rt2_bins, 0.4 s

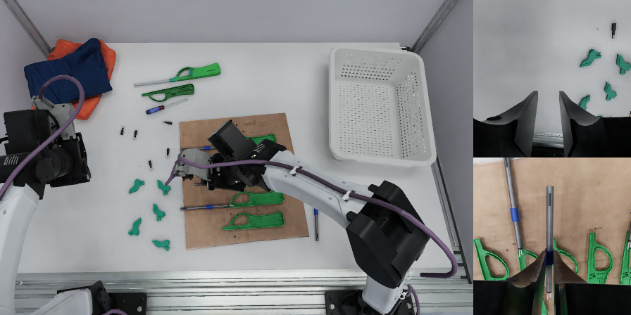R 284 30 68, 7 49 -87, 100 -2 7, 9. L 277 347 151, 48 6 -88, 12 -99 0, 21. Camera 10 10 870, 39 -2 -92, -1 -100 1

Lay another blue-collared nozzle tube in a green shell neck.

0 134 143 115 121 135 136 255 128 128 128 128 128 128 199
